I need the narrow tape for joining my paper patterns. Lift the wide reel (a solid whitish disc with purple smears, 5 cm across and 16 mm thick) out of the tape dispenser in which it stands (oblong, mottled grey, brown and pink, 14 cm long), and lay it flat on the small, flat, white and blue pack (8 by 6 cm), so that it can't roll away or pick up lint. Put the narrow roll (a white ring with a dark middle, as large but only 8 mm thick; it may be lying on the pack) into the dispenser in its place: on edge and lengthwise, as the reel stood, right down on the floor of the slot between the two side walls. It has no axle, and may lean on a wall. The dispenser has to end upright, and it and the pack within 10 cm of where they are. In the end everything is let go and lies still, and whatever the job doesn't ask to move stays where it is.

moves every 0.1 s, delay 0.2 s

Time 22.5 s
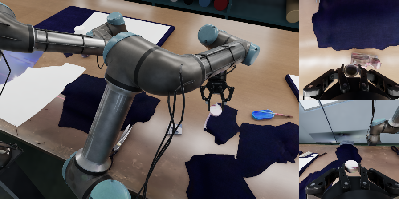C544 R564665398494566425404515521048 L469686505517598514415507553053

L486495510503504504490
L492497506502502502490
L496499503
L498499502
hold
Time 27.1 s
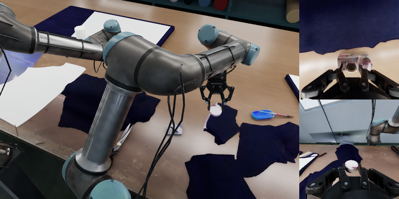C544 R564665398494566425404515521048 L461695510513598518419500558058

L501476500500500500529
L501477500500500500529
L501477500500500500514
L501478500
L501482500
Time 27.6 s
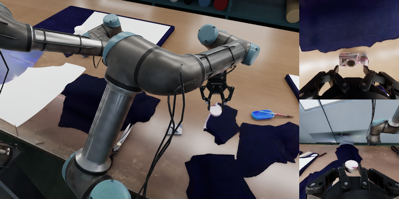C544 R564665398494566425404515521048 L461690510512598518419500558087

L501487500
L501491500
L501494500
L501495500
L501496500
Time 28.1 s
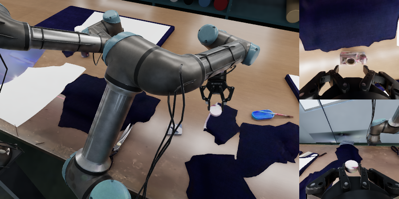C544 R564665398494566425404515521048 L462686510512598518419499558087

L500497500
hold
hold
hold
hold
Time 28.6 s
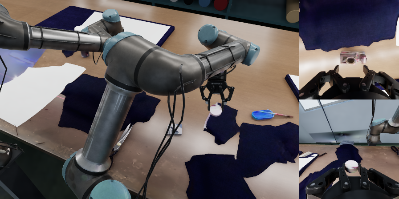C544 R564665398494566425404515521048 L462685510512598518419500558087

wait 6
R491511510499497501490
R465538533494489505490
R429573559488480510490
R433569554489481510490
R406590562484476512490
R427569544488481509490
R413577542485479509490
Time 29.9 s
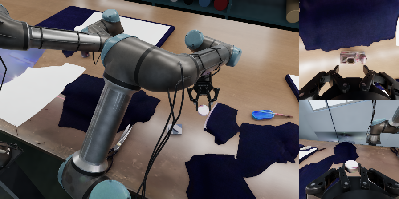C544 R551679410501560420401510507048 L462685510512598518419500558087

R421568533487481508490
R439552523490486506490
R459535514493491504490
R477520506496495502490
R488510503498498501490
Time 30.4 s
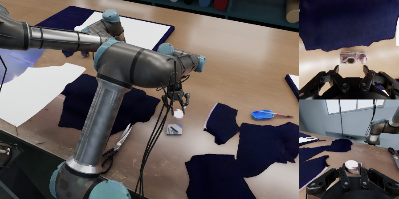C544 R529699421512550414401501487048 L462685510512598518419500558087

R494505501
R497503500
R498501500
hold
hold
